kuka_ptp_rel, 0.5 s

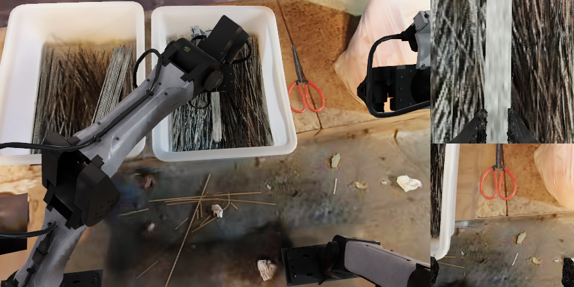R joints -13 78 99 -84 -6 -12, 282 -354 303, 46 0 -89, 1 -100 0, 94. L joints -45 140 135 -57 -11 -42, 438 -79 116, 46 -20 -86, -6 -98 19, 18. Camera 53 -3 743, 33 -9 -94, -10 -99 6

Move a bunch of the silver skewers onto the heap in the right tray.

L: PTP_REL {A1 -0.82, A2 2.54, A3 -2.75, A4 3.30, A5 -2.03, A6 0.09}
L: GRIP(0.0)
